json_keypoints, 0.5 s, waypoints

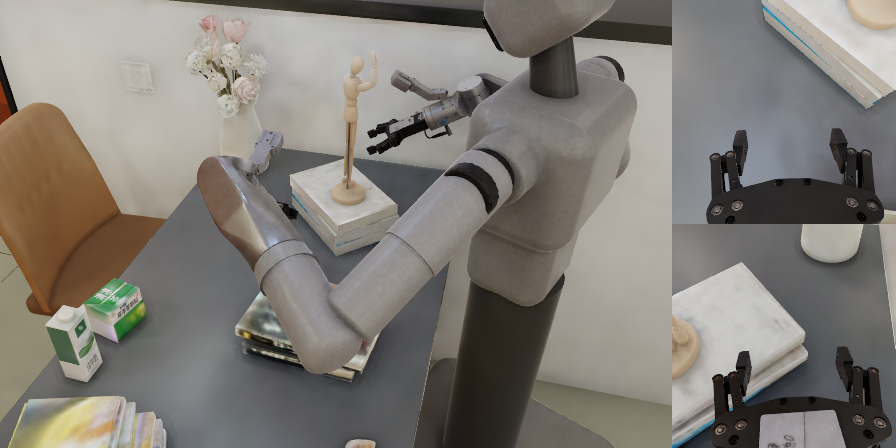R 448 -162 146, 73 51 -46, 58 -82 1, 70. L 439 198 146, 32 -63 -70, -91 -41 -5, 70. Camera -317 921 892, 50 -62 -60, -78 -63 0
{"right": {"points": [360.3, -222.6, 200.6, 422.1, -124.8, 145.6, 473.7, -198.2, 146.3]}, "left": {"points": [400.1, 274.0, 229.7, 398.0, 179.4, 143.3, 479.8, 216.2, 147.8]}}

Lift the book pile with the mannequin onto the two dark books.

{"right": {"points": [355.3, -223.5, 191.7, 412.9, -125.2, 133.0, 466.6, -197.1, 133.9]}, "left": {"points": [418.4, 248.5, 222.2, 404.2, 156.4, 134.2, 489.8, 183.1, 138.3]}}
